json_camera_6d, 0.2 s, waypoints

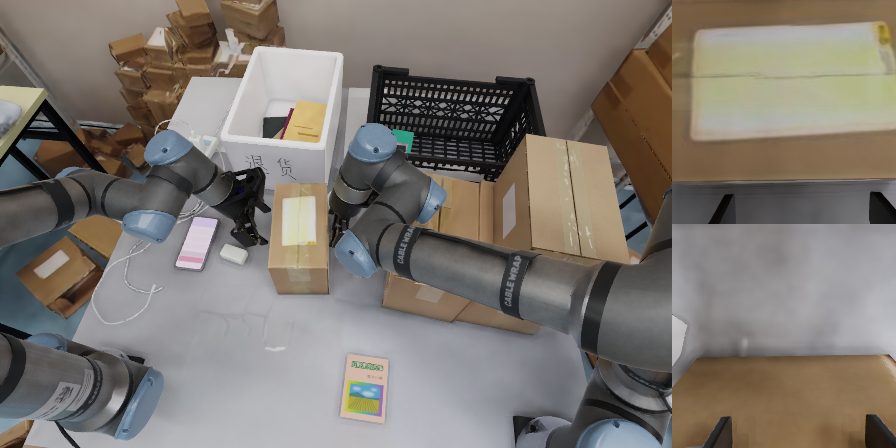R -8 14 894, -24 50 83, 1 86 -51, 87. L -166 8 893, 44 46 77, 1 86 -52, 88. Camera 902, 0 -52 -86
{"right": {"position": [-0.008, 0.014, 0.894], "rotation": [0.971, 0.116, 0.211, 0.009, 0.857, -0.515], "gripper": 0.087}, "left": {"position": [-0.166, 0.008, 0.893], "rotation": [0.898, -0.234, -0.373, 0.008, 0.856, -0.517], "gripper": 0.088}}

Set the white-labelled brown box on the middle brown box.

{"right": {"position": [-0.014, 0.015, 0.897], "rotation": [0.971, 0.117, 0.209, 0.008, 0.857, -0.516], "gripper": 0.087}, "left": {"position": [-0.159, 0.012, 0.900], "rotation": [0.897, -0.247, -0.366, 0.025, 0.856, -0.517], "gripper": 0.088}}
